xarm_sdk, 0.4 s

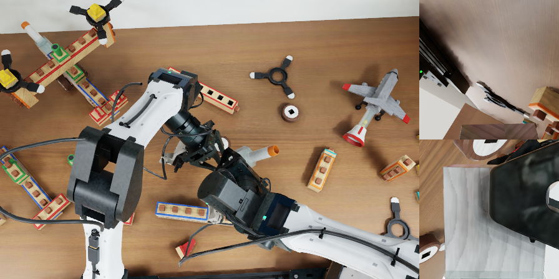R 262 -42 153, 78 -1 -63, 51 60 61, 58. L 271 -5 124, -51 -61 -61, 84 -20 -50, 32. Camera 30 27 893, 36 -1 -93, -5 -100 -1
right.set_servo_cartesian([261.7, -41.5, 152.6, 135.8, 28.2, 115.3])
right.set_gripper_position(514)
left.set_servo_cartesian([271.4, -5.4, 123.6, -140.4, 38.0, 103.4])
left.set_gripper_position(285)

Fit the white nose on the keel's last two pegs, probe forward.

right.set_servo_cartesian([262.6, -41.6, 151.4, 136.5, 27.5, 116.2])
right.set_gripper_position(0)
left.set_servo_cartesian([271.7, -5.1, 122.5, -140.3, 37.8, 103.5])
left.set_gripper_position(0)
